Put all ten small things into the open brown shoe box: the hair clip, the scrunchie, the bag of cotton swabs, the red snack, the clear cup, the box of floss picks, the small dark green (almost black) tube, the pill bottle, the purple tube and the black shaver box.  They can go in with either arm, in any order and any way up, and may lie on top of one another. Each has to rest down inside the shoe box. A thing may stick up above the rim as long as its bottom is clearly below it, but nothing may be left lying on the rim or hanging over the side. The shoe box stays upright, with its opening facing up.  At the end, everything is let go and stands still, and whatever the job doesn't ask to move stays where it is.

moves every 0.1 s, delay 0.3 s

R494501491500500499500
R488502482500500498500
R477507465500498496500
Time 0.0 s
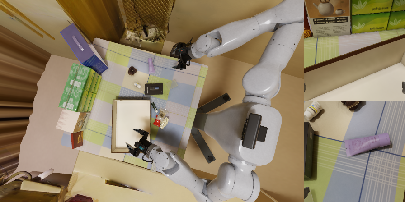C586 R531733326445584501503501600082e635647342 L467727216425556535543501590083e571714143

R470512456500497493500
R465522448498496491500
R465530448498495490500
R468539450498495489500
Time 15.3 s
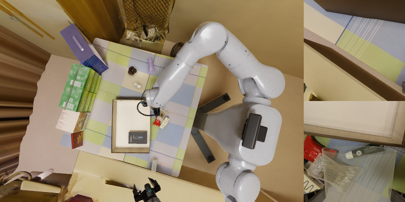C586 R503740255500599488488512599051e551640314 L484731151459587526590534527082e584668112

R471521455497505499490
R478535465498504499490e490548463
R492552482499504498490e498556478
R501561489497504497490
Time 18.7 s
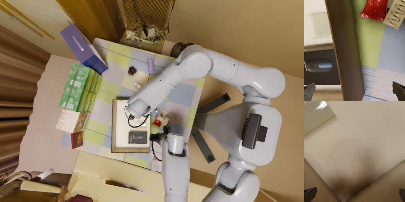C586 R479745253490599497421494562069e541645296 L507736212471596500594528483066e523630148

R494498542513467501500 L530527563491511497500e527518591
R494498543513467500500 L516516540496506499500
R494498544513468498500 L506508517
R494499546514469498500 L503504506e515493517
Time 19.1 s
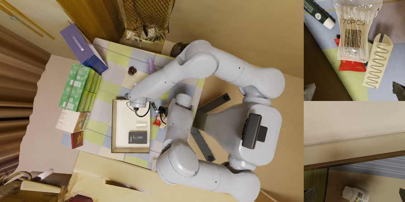C586 R476744274484598510402483507069e543635295 L520750243474594477589514456066e520629209

R492501553514469498500 L502501501e517487516
R492503557514469496500 L497498500
R492510559511478497500 L498499500
R492518557507487498500 Le510493508
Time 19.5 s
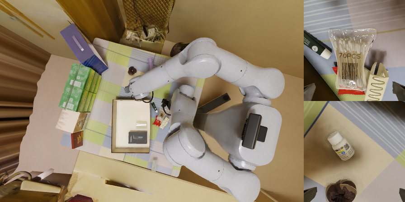C586 R473744293479596520411489456069e544633295 L524753250475594476588511453066e526631221

R497525539503495499500 Le512492510
R499528522 L498499499
R501519507
R502507503
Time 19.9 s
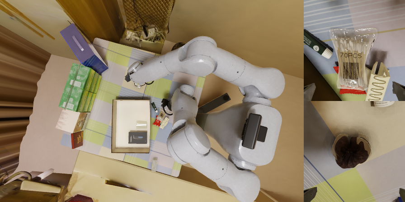C586 R470749315475593526427500431069e543636298 L524753250474594476588512453066e529628224

hold
hold
hold
hold
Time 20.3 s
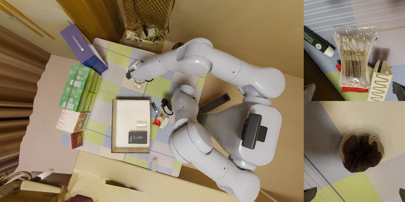C586 R470755319475593527427500431069e543642299 L523753250474593476587512453066e531627225

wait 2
L499513500
L498526500
L497536497499501499500
L495539495
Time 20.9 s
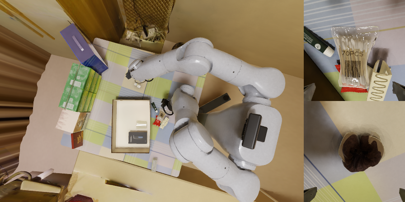C586 R470754319475593526427500431069e543642299 L523753250474593476587512453066e531628226

L495535493
L495529493
L495522495
L496516496
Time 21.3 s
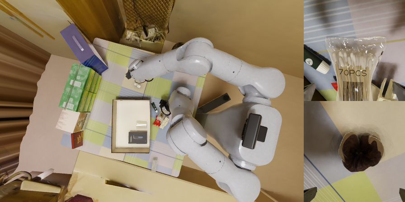C586 R470754319475593526427500431069e543642299 L521767249474593475587512452066e529638229

L497513497
L498512497
L499508499
L500503500
